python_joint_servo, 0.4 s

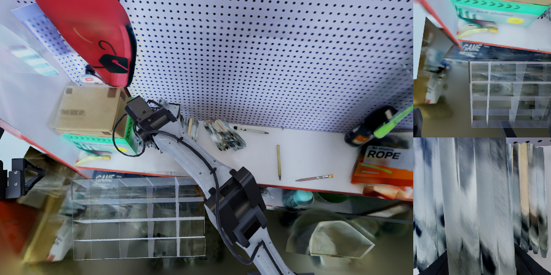R joints 39 138 129 -60 20 46, 462 75 93, 47 -5 -88, -18 -98 -4, 43. L joints 34 84 103 -87 15 31, 266 358 297, 45 -1 -89, 0 -100 1, 98. Camera 108 -30 706, 48 -2 -88, -5 -100 0
right.servo_j([0.685, 2.414, 2.247, -1.044, 0.345, 0.810])
right.gripper.move(0.043)
left.servo_j([0.600, 1.463, 1.804, -1.525, 0.267, 0.543])
left.gripper.move(0.098)

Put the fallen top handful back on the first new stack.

right.servo_j([0.696, 2.461, 2.308, -1.138, 0.363, 0.865])
right.gripper.move(0.000)
